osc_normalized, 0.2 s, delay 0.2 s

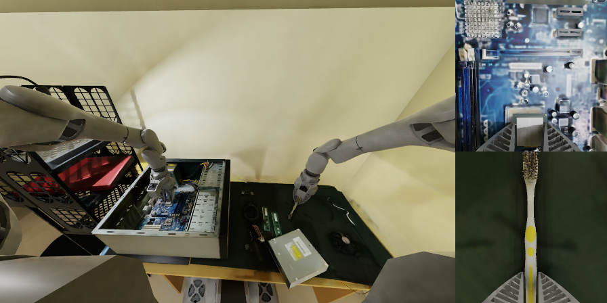R 346 -395 23, 6 -5 -100, 68 73 0, 11. L 348 359 38, 0 7 -100, 4 100 7, 26. Base. Camera -116 23 676, 84 -1 -55, -1 -100 0

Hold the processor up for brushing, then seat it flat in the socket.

[0.000, -0.001, -0.011, 0.000, 0.000, 0.000, 0.92, -0.005, -0.008, 0.003, 0.000, 0.000, 0.000, 0.62, 0.000, 0.000, 0.000]
